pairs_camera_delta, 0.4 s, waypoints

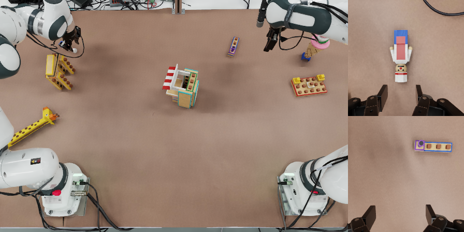R 429 -332 1012, 1 36 93, 29 -89 34, 82. L -542 -379 1197, -20 23 95, 49 -82 30, 49. Camera 1038, -1 -35 -94

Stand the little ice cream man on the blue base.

R: position x=+0 y=+0 z=+0 rotation rx=+0.1 ry=-0.5 rz=+0.0 grip=-1 | L: position x=-9 y=+1 z=+0 rotation rx=+0.1 ry=-0.3 rz=-0.8 grip=-1
